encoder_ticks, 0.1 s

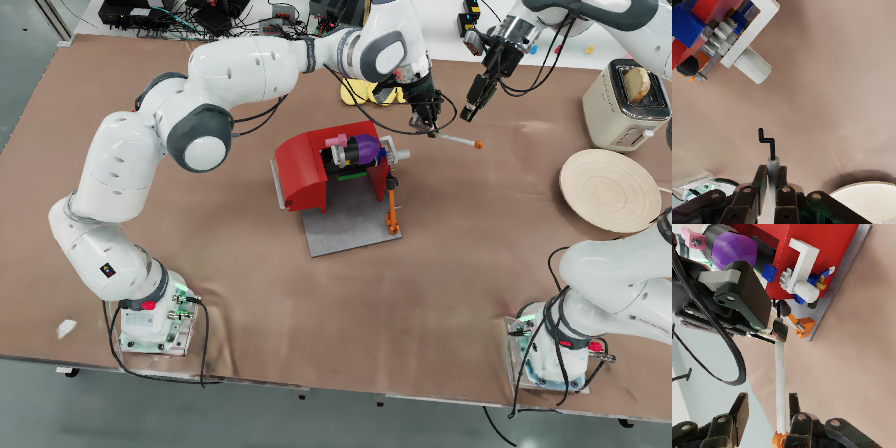R joints -33 20 55 -99 22 84 -29, 425 -246 334, -62 38 -69, 53 -45 -72, 33. L joints -44 41 -15 -66 -18 120 -110, 415 -174 281, -21 -45 -87, 90 -43 0, 9. Camera -283 28 1110, 44 3 -90, 9 -100 1
1673,2273,2672,917,2295,3009,1714,33,1547,2510,1878,1293,1842,3411,800,9

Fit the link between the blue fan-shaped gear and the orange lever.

1679,2264,2671,915,2272,3016,1711,34,1551,2512,1878,1296,1837,3415,793,0
